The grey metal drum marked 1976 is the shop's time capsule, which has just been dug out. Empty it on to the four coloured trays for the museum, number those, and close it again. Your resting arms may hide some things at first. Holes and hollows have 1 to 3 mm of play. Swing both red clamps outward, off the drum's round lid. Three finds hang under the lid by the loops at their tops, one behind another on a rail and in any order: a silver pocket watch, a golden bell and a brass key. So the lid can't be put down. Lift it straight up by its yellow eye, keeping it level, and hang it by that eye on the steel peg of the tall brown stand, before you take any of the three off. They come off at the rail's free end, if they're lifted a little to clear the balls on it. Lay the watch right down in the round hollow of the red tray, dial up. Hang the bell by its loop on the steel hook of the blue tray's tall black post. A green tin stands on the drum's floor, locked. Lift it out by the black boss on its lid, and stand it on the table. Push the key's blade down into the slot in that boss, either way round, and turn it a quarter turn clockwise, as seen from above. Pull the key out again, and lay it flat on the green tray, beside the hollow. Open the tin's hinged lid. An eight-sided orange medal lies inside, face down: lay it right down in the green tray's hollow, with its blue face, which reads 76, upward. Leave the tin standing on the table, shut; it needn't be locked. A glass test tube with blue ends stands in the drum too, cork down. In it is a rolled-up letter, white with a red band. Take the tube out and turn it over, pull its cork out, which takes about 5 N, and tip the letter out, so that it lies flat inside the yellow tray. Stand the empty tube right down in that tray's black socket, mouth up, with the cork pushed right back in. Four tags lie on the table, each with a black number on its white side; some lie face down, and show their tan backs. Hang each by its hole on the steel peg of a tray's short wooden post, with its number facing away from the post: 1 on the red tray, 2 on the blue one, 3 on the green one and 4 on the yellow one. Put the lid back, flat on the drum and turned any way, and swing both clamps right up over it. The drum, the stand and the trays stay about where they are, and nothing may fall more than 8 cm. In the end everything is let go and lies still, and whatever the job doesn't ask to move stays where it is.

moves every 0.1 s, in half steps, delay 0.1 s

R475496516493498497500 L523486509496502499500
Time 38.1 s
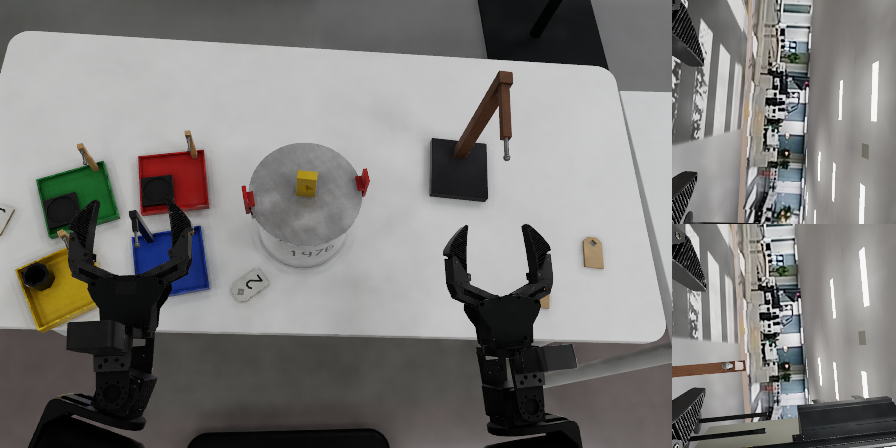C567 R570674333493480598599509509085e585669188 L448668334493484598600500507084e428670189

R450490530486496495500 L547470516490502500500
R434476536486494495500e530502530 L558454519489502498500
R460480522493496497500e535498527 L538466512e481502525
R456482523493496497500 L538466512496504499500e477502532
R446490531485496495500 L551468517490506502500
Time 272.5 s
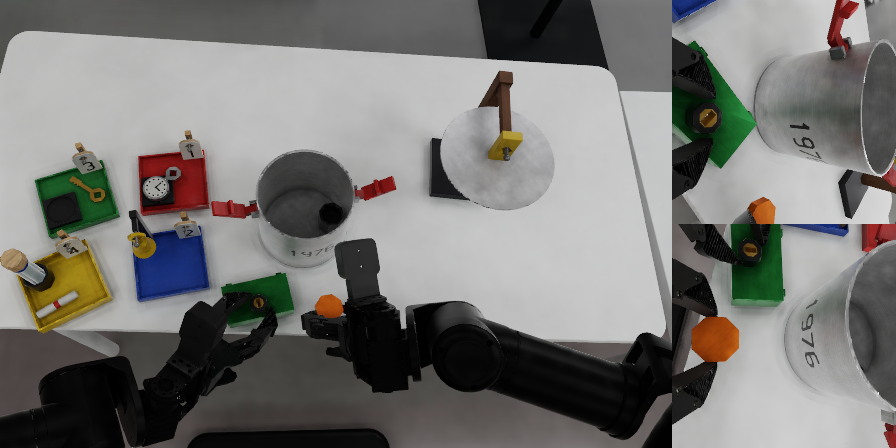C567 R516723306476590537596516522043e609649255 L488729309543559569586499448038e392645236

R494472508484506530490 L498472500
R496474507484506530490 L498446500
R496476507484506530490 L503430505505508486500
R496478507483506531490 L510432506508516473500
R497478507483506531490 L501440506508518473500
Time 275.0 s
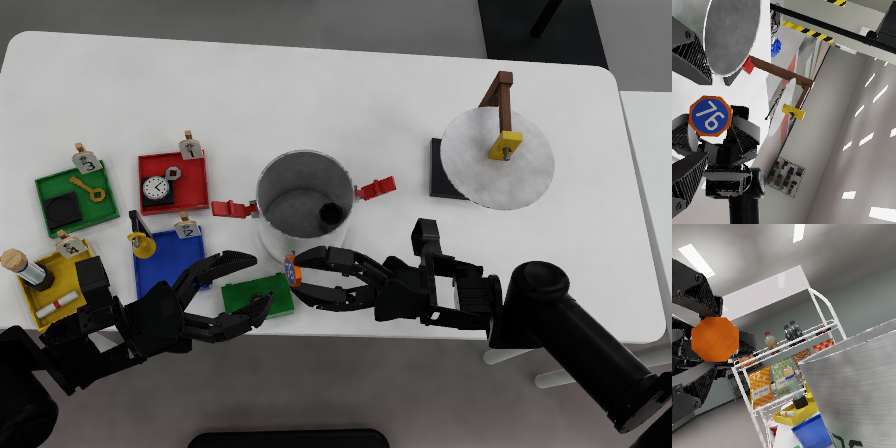C567 R500687311401495511490591459043e605654252 L493685309590503544542464416059e385636231

R497488503491502514490
R495488503491502516490
R496488501491502516490
R498496500494502510490
hold
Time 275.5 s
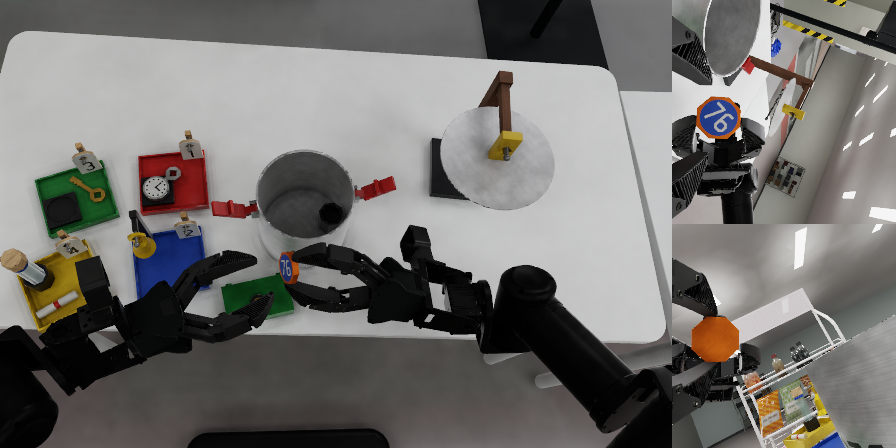C567 R498684311402483514479586453043e601656253 L493685309590503544542464416059e385636231

hold
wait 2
L511500504
L521502510
L522502513501502498500
L517500512
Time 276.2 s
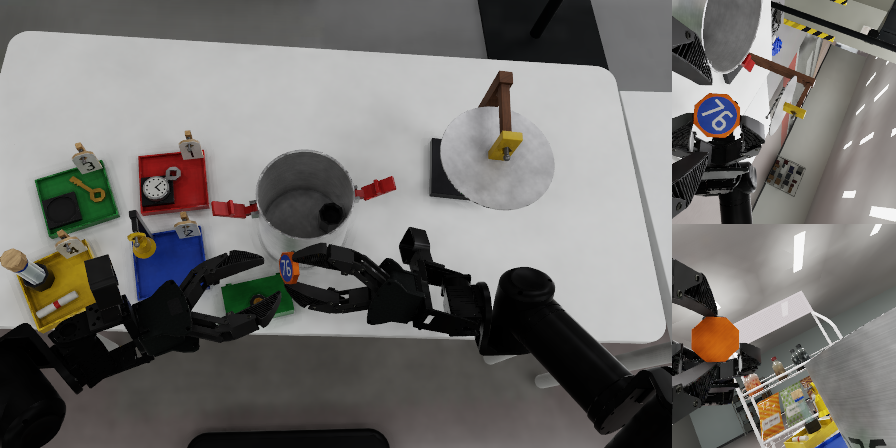C567 R498684311403482514478585453043e601657252 L496685309590503543541464416059e386638232

L513500511
L506500507
L506500507
L510500508
L512500509
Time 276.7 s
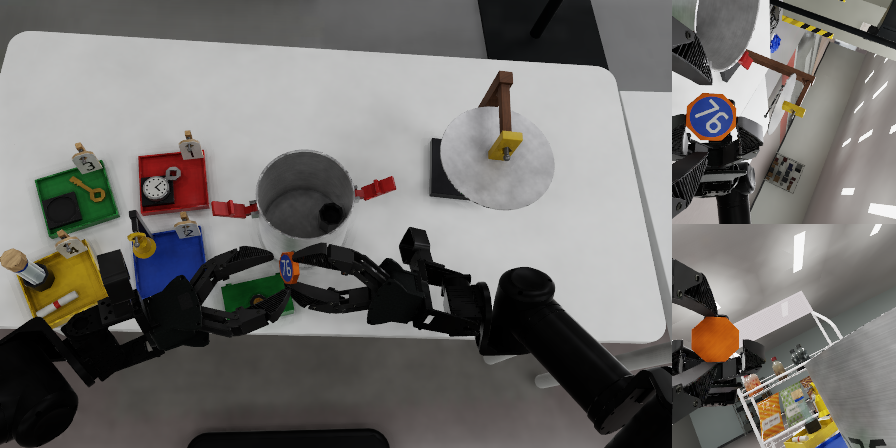C567 R498684311403482514478585453043e601657252 L499686311591502542540464416059e388640234

L511500510
L504500507500500500460
L501498504500500500460
L499498502500498500460
L500498502500500500460
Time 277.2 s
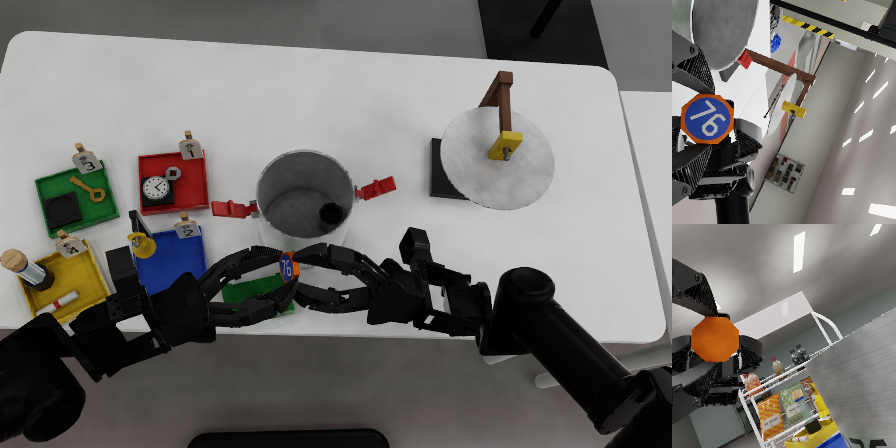C567 R498684311403482514478585453043e601657252 L501686312591502542540464416043e389641235

L500496502500500500460
L500496502500500500460
hold
hold
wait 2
R500500500500498498517
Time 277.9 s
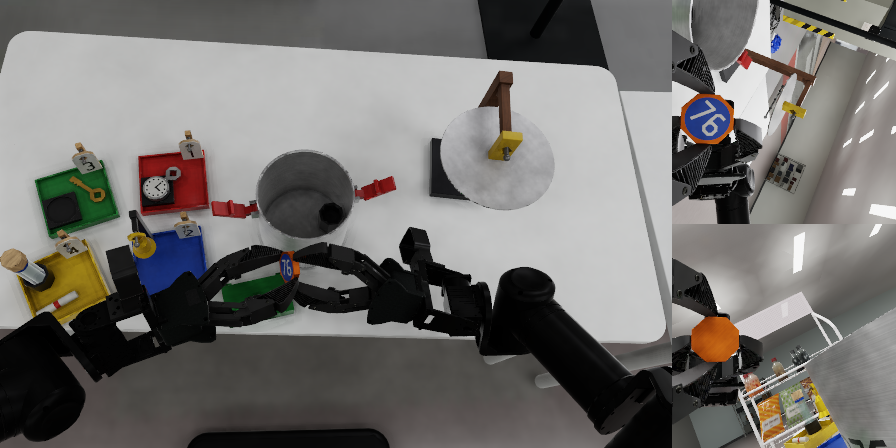C567 R499684311403482514477585453043e601657252 L501686312591503542540464416043e389641235

R500500500500498498517
R502502500500500500515
R502500501500500500509
R526504498
R548508495
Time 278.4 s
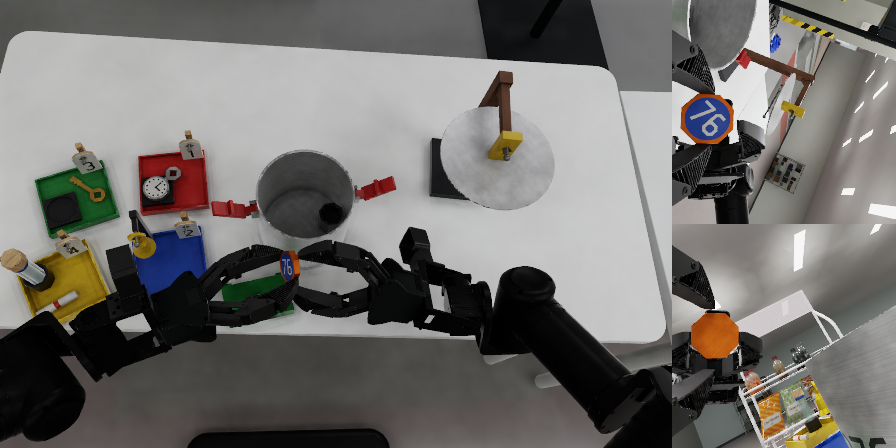C567 R499684310402482513478585452059e601656253 L501686312591502542540464416043e389640235

R555510499 L470506511493492506490
R549508499 L443510521486484511490
R540506497 L439508522486484511490
R535492502506504488500 L445502519486486509490
R532478505511506479500 L438506523484484512490
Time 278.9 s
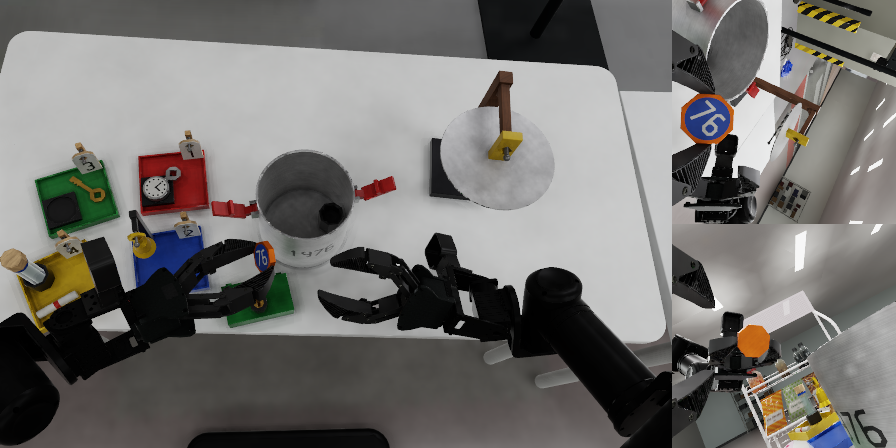C567 R510686309402484513480586453059e606654251 L491688316585513551551460424043e384634232

R527470502511504479500 L441504522486484511490
R522470499511502479500 L443504521486484511490
R527470500511504477500 L439506522484484512490
R525470500511504477500 L441504522486484511490
R524470498511504477500 L443504521486484511490
